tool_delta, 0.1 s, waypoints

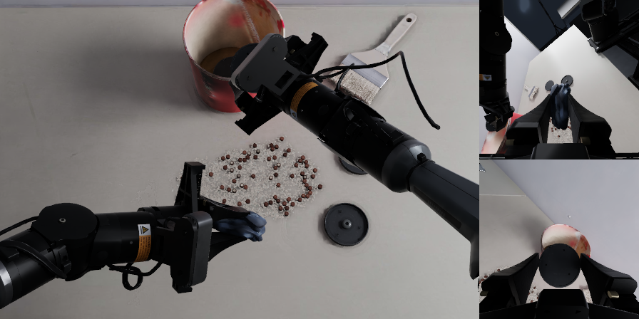R 18 643 426, -49 49 72, 66 -33 67, 74. L -7 654 191, 85 48 21, -12 57 -81, 25. Camera 850, -1 92 40, 100 1 0

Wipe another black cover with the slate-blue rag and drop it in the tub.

R511523548496492529459 L505500486500504502475
